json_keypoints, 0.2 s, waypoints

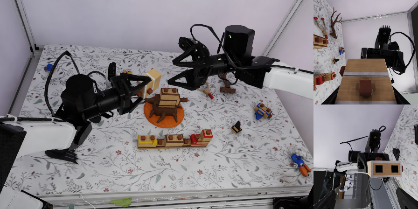R 314 51 299, -16 98 -15, 23 -11 -97, 94. L 298 130 251, 41 -91 7, -12 2 99, 63. Camera -122 206 699, 62 -18 -77, -10 -98 15
{"right": {"points": [332.8, -65.8, 317.0, 300.8, 57.8, 353.9, 326.8, 44.7, 243.4]}, "left": {"points": [249.0, 238.8, 243.6, 293.3, 130.4, 292.9, 303.4, 129.0, 210.0]}}

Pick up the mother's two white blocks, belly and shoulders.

{"right": {"points": [338.2, -61.1, 309.7, 302.7, 61.1, 348.7, 330.0, 50.4, 237.5]}, "left": {"points": [239.9, 238.4, 262.1, 276.5, 132.4, 317.4, 293.2, 126.0, 249.6]}}
